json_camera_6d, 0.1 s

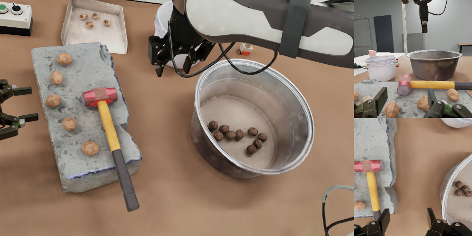R -9 -107 731, -24 54 81, 91 -16 38, 63. L -323 -32 727, 88 -18 44, 36 86 -37, 66. Camera 847, 25 -50 -83
{"right": {"position": [-0.009, -0.107, 0.731], "rotation": [-0.335, -0.827, 0.452, 0.911, -0.162, 0.379], "gripper": 0.063}, "left": {"position": [-0.323, -0.032, 0.727], "rotation": [0.310, -0.481, -0.820, 0.362, 0.857, -0.366], "gripper": 0.066}}

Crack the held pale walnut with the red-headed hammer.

{"right": {"position": [0.001, -0.097, 0.733], "rotation": [-0.344, -0.817, 0.462, 0.910, -0.169, 0.379], "gripper": 0.062}, "left": {"position": [-0.328, -0.040, 0.719], "rotation": [0.271, -0.508, -0.818, 0.339, 0.845, -0.413], "gripper": 0.066}}
